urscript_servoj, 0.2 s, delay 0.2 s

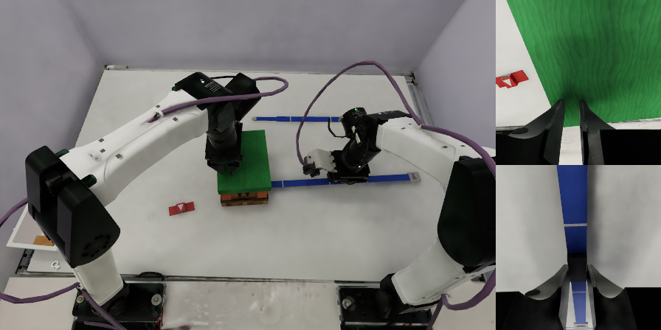R joints 10 104 67 -53 -5 -84, 311 -268 37, -2 10 -99, 100 7 -1, 19. L joints -41 112 102 -72 -5 -36, 289 62 139, 16 -3 -99, -4 -100 2, 14. Camera 9 3 706, 45 1 -89, 2 -100 -1
servoj([0.1743, 1.8234, 1.1751, -0.9165, -0.0885, -1.4597]) # right
rq_move(202) # right
servoj([-0.7096, 1.9566, 1.7807, -1.2642, -0.0789, -0.6329]) # left
rq_move(217) # left

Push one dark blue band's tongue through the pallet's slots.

servoj([0.2197, 1.8385, 1.1991, -0.9049, -0.1045, -1.4018]) # right
rq_move(215) # right
servoj([-0.7099, 2.0194, 1.7547, -1.2637, -0.1104, -0.6445]) # left
